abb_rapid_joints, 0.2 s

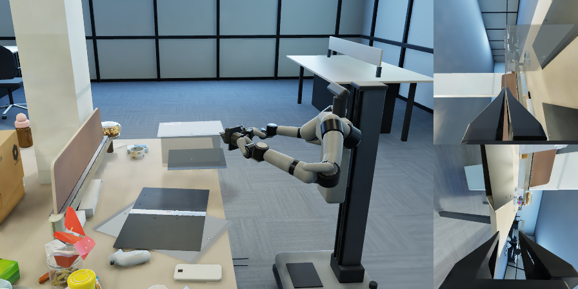R joints 43 61 56 -119 -19 -19 -18, 479 -460 70, 96 9 -25, 25 3 97, 36. L joints -33 53 -27 -123 -26 -13 -11, 569 19 261, 59 -81 0, 0 0 -100, 2. Torso joints 449. Base. Camera 697 1728 834, -6 -94 -34, -100 6 0
T_ROB_R: MoveAbsJ [43.2,60.7,56.3,-118.7,-18.7,-19.1,-18.4], vmax, fine, tool0;
T_ROB_R: g_MoveTo 35.8;
T_ROB_L: MoveAbsJ [-32.6,52.9,-27.2,-122.8,-25.8,-13.1,-11.1], vmax, fine, tool0;
T_ROB_L: g_MoveTo 2.2;
Set_torso [448.7];
Set_base [0.0,0.0,0.0];

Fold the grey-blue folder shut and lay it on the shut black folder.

T_ROB_L: MoveAbsJ [-32.8,45.7,-32.3,-122.3,-32.4,-8.7,-11.8], vmax, fine, tool0;
T_ROB_L: g_MoveTo 0.0;
